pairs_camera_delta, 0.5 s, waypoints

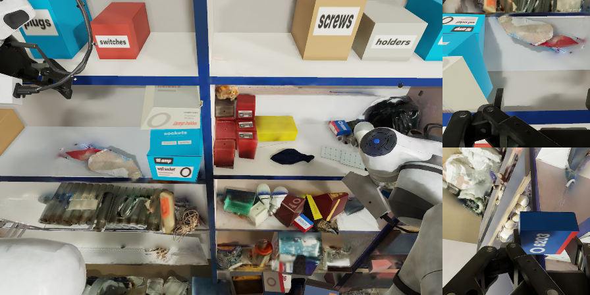R 520 134 778, 59 43 69, -33 -65 69, 51. L -357 -108 544, 0 31 95, -100 -3 0, 88. Camera 1035, 0 -72 -69

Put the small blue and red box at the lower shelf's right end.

R: position x=+28 y=+134 z=+124 rotation rx=+1.5 ry=+5.5 rz=+1.1 grip=-40 | L: position x=+0 y=+0 z=+0
